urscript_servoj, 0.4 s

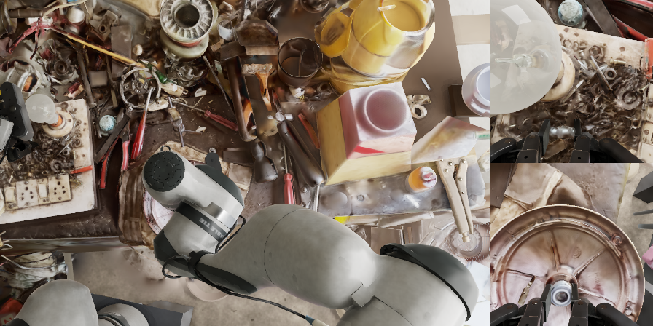R joints 43 34 16 -112 -14 144 132, 320 220 51, 0 -1 -100, -90 -43 1, 26. L joints -68 -43 116 -133 45 141 72, 391 610 64, 12 -18 -98, -85 -53 -1, 31. Camera 187 60 1212, 21 4 -98, 20 -98 0
servoj([0.7503, 0.5867, 0.2795, -1.9595, -0.2527, 2.5077, 2.3067]) # right
rq_move(181) # right
servoj([-1.1919, -0.7581, 2.0264, -2.3287, 0.7939, 2.4674, 1.2498]) # left
rq_move(165) # left

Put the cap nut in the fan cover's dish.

servoj([0.7557, 0.6013, 0.2716, -1.9618, -0.2617, 2.5333, 2.3135]) # right
rq_move(254) # right
rq_move(254) # left
